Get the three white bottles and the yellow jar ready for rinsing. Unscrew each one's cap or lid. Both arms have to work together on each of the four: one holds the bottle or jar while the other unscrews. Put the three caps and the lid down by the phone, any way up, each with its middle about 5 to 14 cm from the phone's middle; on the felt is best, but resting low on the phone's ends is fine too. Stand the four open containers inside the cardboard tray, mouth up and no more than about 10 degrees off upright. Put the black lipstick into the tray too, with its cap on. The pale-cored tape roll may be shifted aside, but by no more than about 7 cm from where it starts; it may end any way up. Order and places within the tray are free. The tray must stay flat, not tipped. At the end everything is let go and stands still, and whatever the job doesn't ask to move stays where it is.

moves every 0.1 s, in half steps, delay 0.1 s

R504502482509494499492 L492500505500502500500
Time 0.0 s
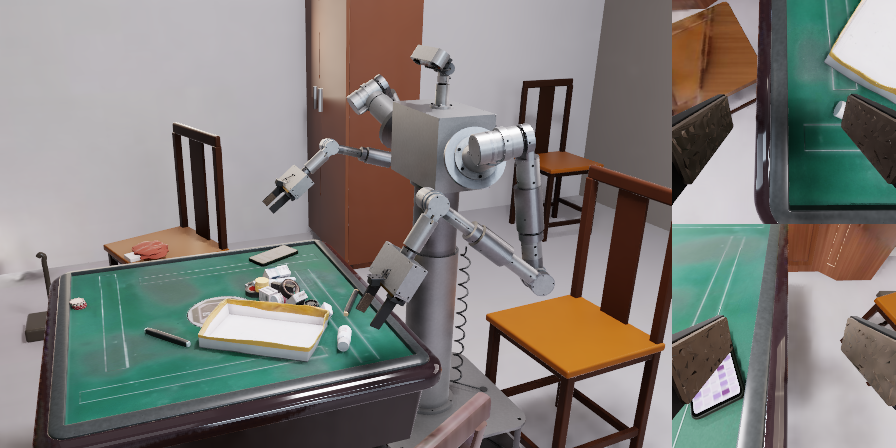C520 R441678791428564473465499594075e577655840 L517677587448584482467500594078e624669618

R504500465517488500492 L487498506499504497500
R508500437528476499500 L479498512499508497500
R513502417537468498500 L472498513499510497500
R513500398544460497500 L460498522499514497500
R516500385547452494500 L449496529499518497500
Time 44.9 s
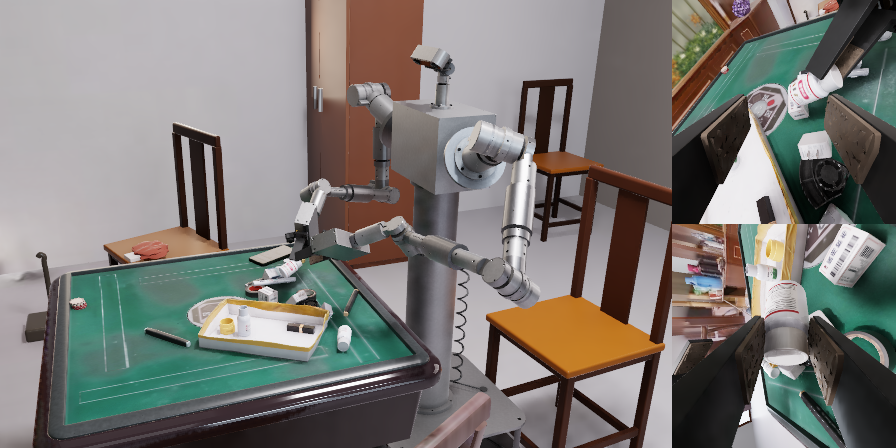C520 R469681681480549415533585541028e548671803 L476673667422546542562547563052e582636556

R494470498473528399490e490492439 L496508522494508504500
R494472498478524407490e470498459 L496506518496506505500e493514512
R496476499484520414504 L498506516496504505500e497516514
R496482499490514439500 L500506513
R499486497495508462490e469506504 L499504508497502501500
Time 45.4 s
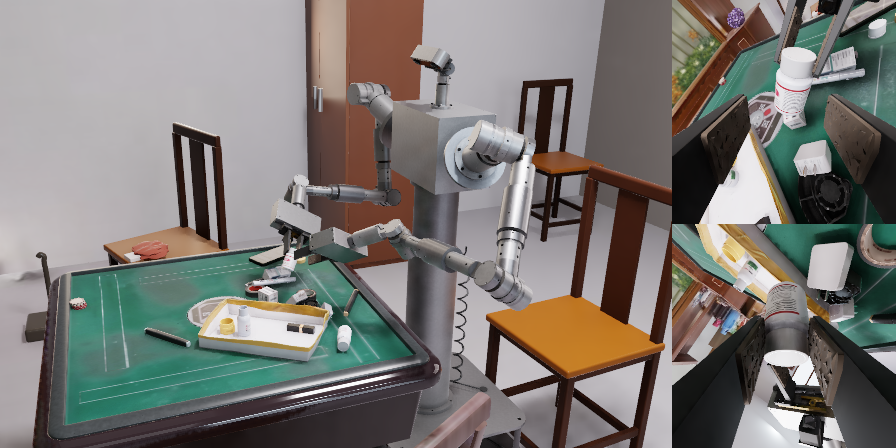C520 R468675681498543410590540517028e547669792 L476675671422545544563551559052e579638558

R501494498499504480490e472510520 L499502504
R498500499501500498504
hold
R500498500499500502490
hold
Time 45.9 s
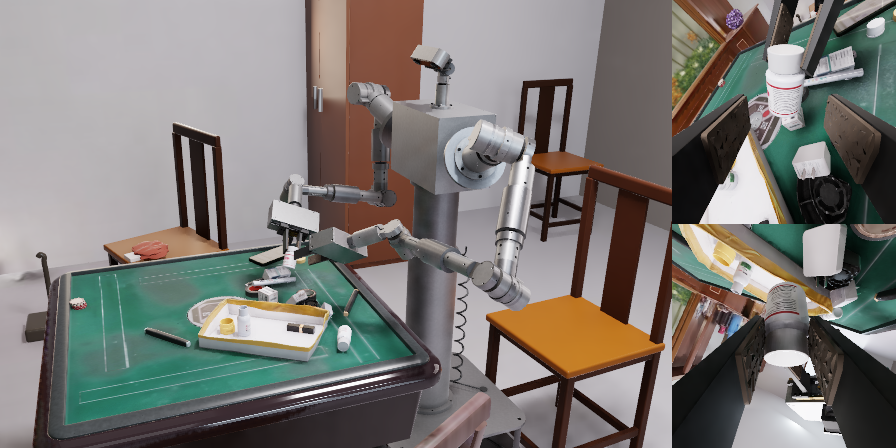C520 R468675681499543410592536516028e544670792 L475675672422545544563552558052e579639559

R500498500500500500504
hold
R500500500500500500490 L489510502497500501500
L475520504496500501500
R500500500500500500504 L463522514496500501500
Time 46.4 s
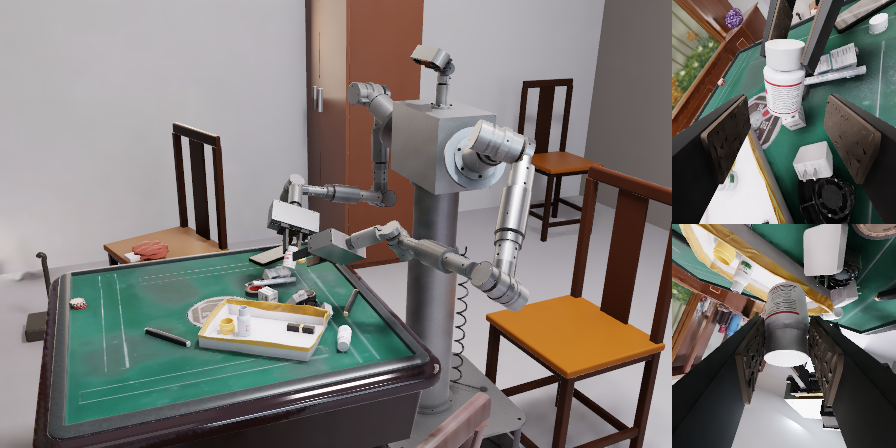C520 R468675681499543410592536516029e544670792 L473678672422546543563553557052e576640560

L456522522496500501500
R500500500500500500490 L463514525
L473504522
R500500500500500500504 L487502512
L497500503
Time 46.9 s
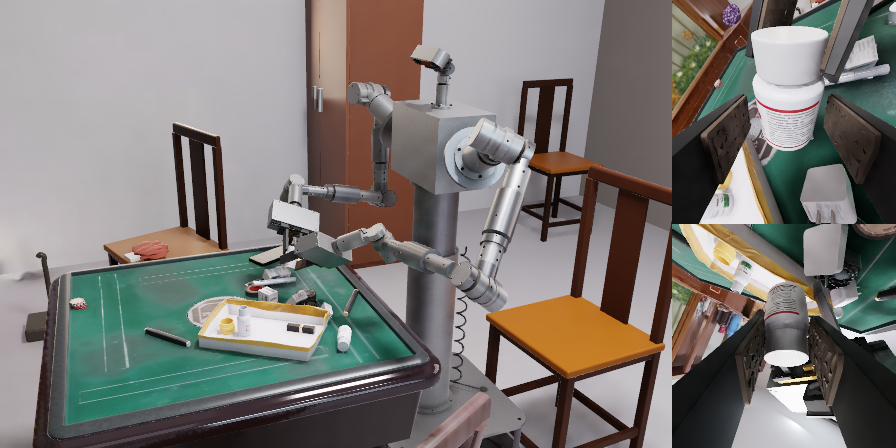C520 R468675681499543410592536516029e544670792 L465681677422546542562554556052e569642565

R500500500500500500490
hold
R500500500500500500504 L501500503500500500473
L502500501500500500473
R500500500500500500490e482510526 L500500500500500500490
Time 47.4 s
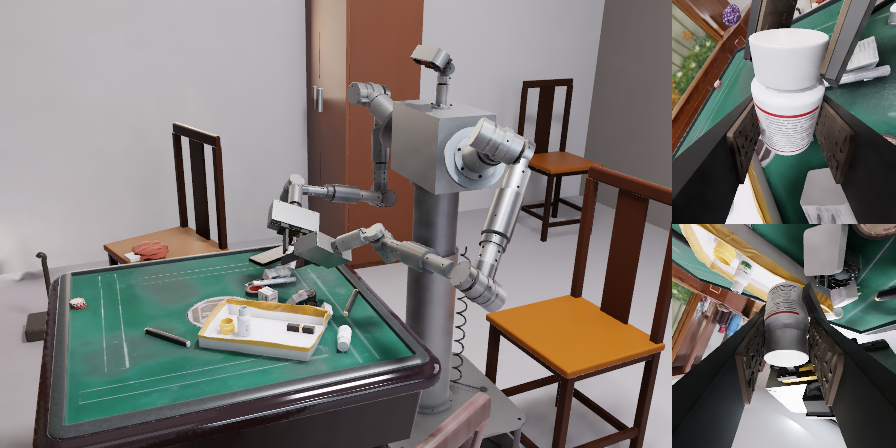C520 R468675681499543410592536516029e540670793 L465681677422547542562554556035e568642565

Re482510526 L500500500500500500490
R499500502508474518504 L500500500500500500490
R498498499515448535500
R492496499516442540490
R492494499516442540490
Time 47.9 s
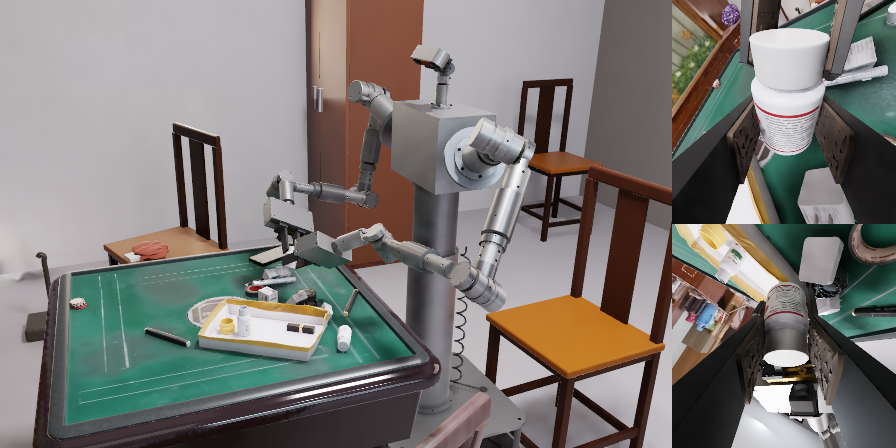C520 R468675681519554418569553550028e519669795 L465681677422547542563554556035e568642565

R492496499517442540504
R492496499517442540500
R492494499517444540490
R492496499517444540490
R492496497516444540504
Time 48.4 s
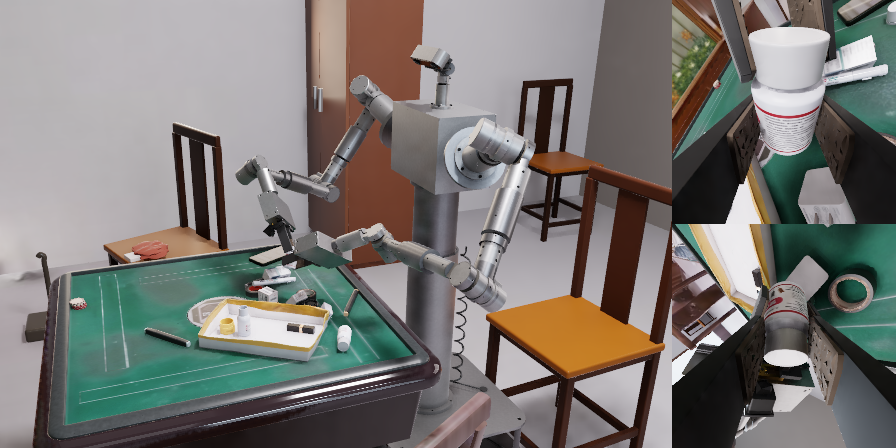C520 R468674680534575444507557582028e489659788 L465682677422547542563554556035e568642565

R492496497516444540500
R492496499517444540490
R492496499517446540490
R492496499517446540504
R492498499517444540500e474446448
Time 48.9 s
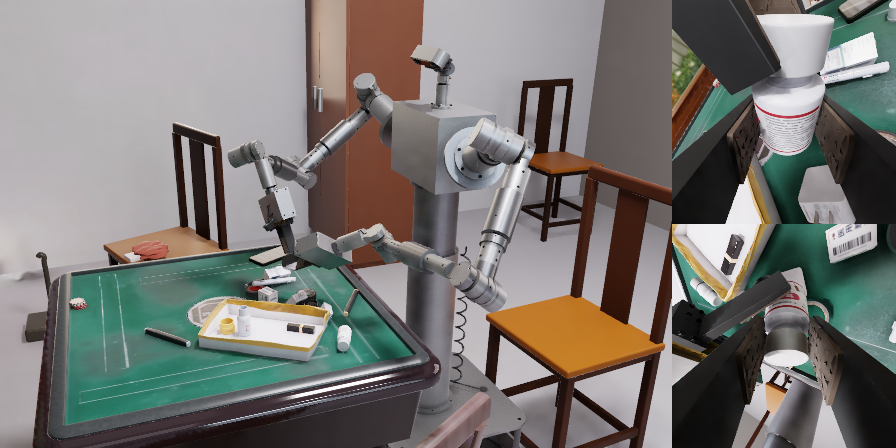C520 R468673680525594475442535574028e474646777 L465682677422547541563554556035e568642565

R493494502511470523490e494476468
R494492504502498505490
R494490511500504500504
R495486515
R496484516499504502490
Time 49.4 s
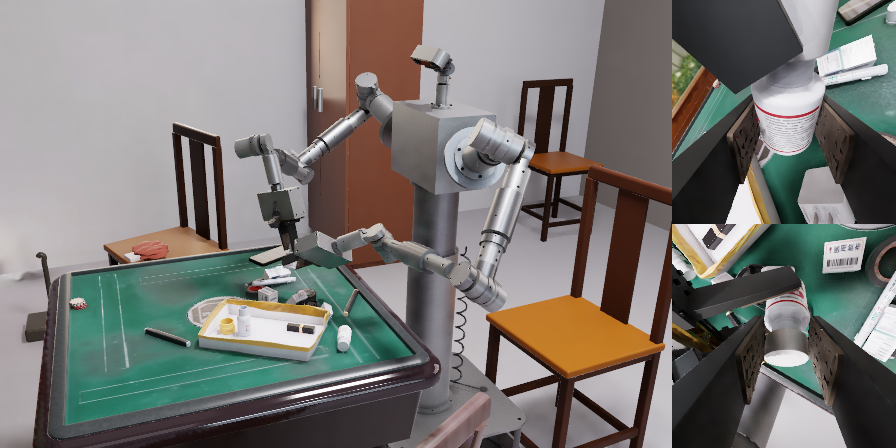C520 R470671681522595480434530569029e473642772 L465682677422547542563554556035e568642565

R495486515e508508501
R490494509502504501504e507506498
R492502504
R490504505499502502490
R489502502
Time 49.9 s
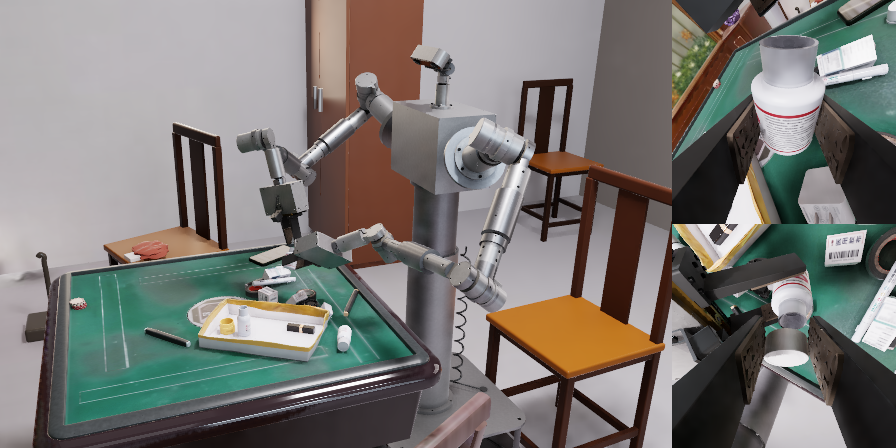C520 R471668682522595480434530569028e475643772 L465682677422547542563554556035e568642565

R489504502502504501504
R490504503
R493500502499502502490
R496500501
R497502501500500500504
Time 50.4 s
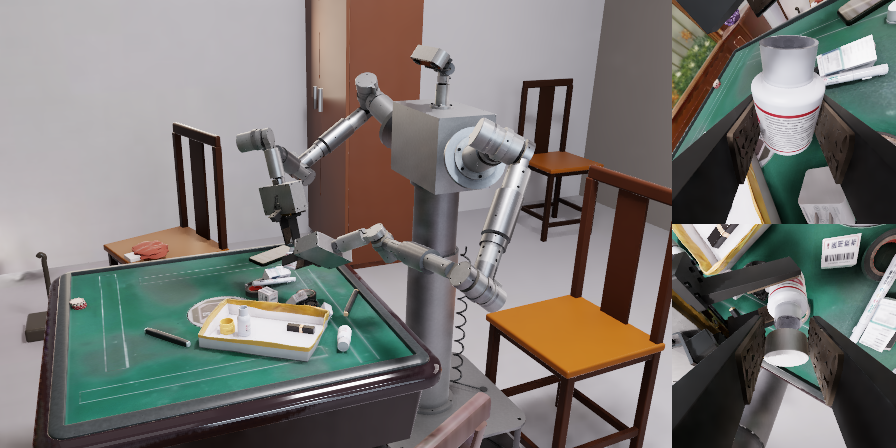C520 R469668682521596480435529570028e474643772 L465682677422547542563554556035e568642565

hold
R500500500500500500490
hold
R498488512500500500504
R493478525
